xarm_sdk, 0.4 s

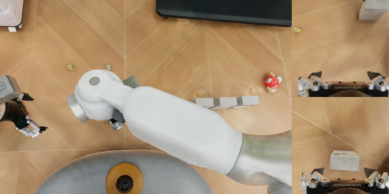R 392 42 136, 0 0 -100, -87 -49 0, 88. L 391 257 177, 7 -12 -99, -88 -47 0, 101. Camera 306 -3 776, 21 -12 -97, -5 -99 11
right.set_servo_cartesian([391.7, 42.4, 136.3, -180.0, 0.1, -60.8])
right.set_gripper_position(736)
left.set_servo_cartesian([390.5, 257.0, 177.3, -179.9, -7.9, -62.0])
left.set_gripper_position(847)

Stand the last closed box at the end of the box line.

right.set_servo_cartesian([391.0, 37.4, 98.2, -180.4, -0.2, -64.5])
right.set_gripper_position(741)
left.set_servo_cartesian([391.0, 257.8, 177.3, -179.9, -7.9, -62.0])
left.set_gripper_position(850)
